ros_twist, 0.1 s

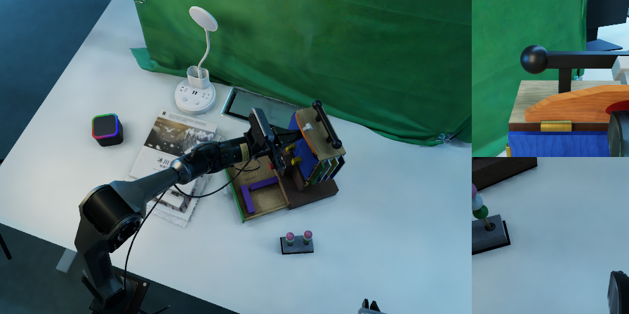R 165 -280 162, 80 8 -60, 10 -100 0, 12. L 466 -12 260, 62 -78 -8, -78 -62 0, 0. Camera 31 -19 1020, 39 15 -91, 35 -94 0

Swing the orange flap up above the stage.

right_twist: {linear: {x: 0.000, y: 0.000, z: 0.000}, angular: {x: 0.00, y: 0.00, z: 0.00}}
right_gripper: {position: 0.011}
left_twist: {linear: {x: 0.020, y: -0.026, z: -0.005}, angular: {x: 0.00, y: 0.00, z: 0.00}}
left_gripper: {position: 0.000}
